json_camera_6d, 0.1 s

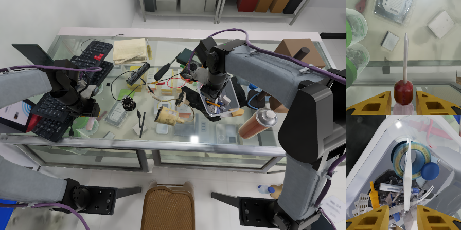R 165 -93 612, 17 23 96, 57 -81 10, 23. L -330 -5 612, 1 37 93, 100 4 -3, 20. Camera 585, -2 -42 -91
{"right": {"position": [0.165, -0.093, 0.612], "rotation": [-0.802, -0.532, 0.273, 0.573, -0.814, 0.097], "gripper": 0.023}, "left": {"position": [-0.330, -0.005, 0.612], "rotation": [0.054, -0.927, 0.372, 0.998, 0.045, -0.034], "gripper": 0.020}}

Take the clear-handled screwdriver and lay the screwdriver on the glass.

{"right": {"position": [0.166, -0.095, 0.629], "rotation": [-0.799, -0.544, 0.255, 0.579, -0.810, 0.088], "gripper": 0.022}, "left": {"position": [-0.329, 0.003, 0.627], "rotation": [0.057, -0.919, 0.391, 0.998, 0.046, -0.038], "gripper": 0.014}}
